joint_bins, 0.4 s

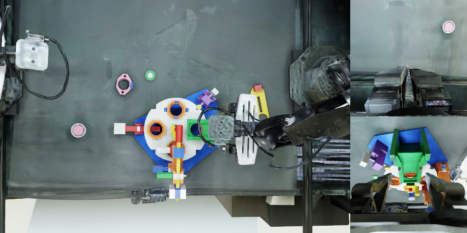R joints 30 -13 40 -23 39 48, -130 -147 126, 1 47 -88, -100 4 1, 62. L joints -3 -36 32 0 89 -4, -8 289 241, 0 -8 -100, -100 -1 0, 0. Camera -122 0 852, 3 -6 -100, 0 -100 6

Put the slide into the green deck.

118 118 134 140 144 102 250 128 128 128 128 128 128 0
